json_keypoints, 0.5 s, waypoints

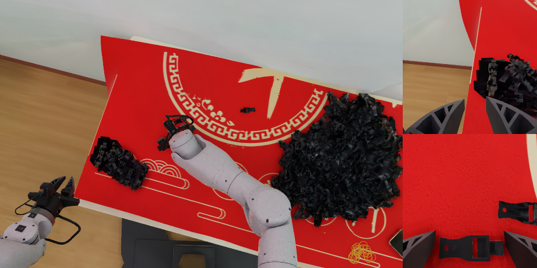R 536 80 12, 39 27 -88, 57 -82 0, 67. L 342 395 171, 71 -7 -71, -9 -100 0, 31. Camera 251 -34 1255, 23 1 -97, 3 -100 0
{"right": {"points": [488.8, 46.9, 117.3, 511.4, 115.6, 12.1, 560.7, 43.8, 11.9]}, "left": {"points": [257.4, 403.5, 255.6, 339.7, 369.7, 171.0, 344.5, 420.8, 170.8]}}

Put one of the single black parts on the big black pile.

{"right": {"points": [488.6, 46.1, 113.9, 514.7, 107.9, 8.3, 555.1, 49.7, 8.0]}, "left": {"points": [256.7, 402.0, 256.7, 338.8, 369.1, 171.9, 343.4, 419.4, 171.8]}}
